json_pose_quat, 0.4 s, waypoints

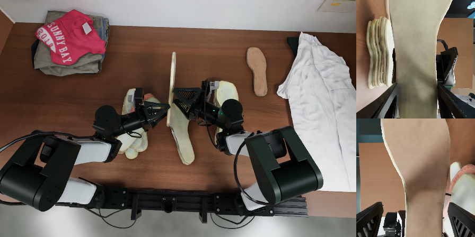R 323 -9 182, 43 90 -1, -2 0 -100, 80. L 281 26 171, 40 -92 -4, 5 -3 100, 49. Camera 43 -25 810, 31 1 -95, 4 -100 0
{"right": {"position": [0.323, -0.009, 0.182], "rotation": [0.687, -0.691, 0.165, -0.150], "gripper": 0.080}, "left": {"position": [0.281, 0.026, 0.171], "rotation": [0.680, 0.704, 0.159, 0.130], "gripper": 0.049}}

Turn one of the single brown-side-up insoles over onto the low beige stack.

{"right": {"position": [0.341, -0.057, 0.212], "rotation": [0.666, -0.707, 0.140, -0.192]}, "left": {"position": [0.274, 0.029, 0.212], "rotation": [0.684, 0.701, 0.121, 0.164], "gripper": 0.043}}
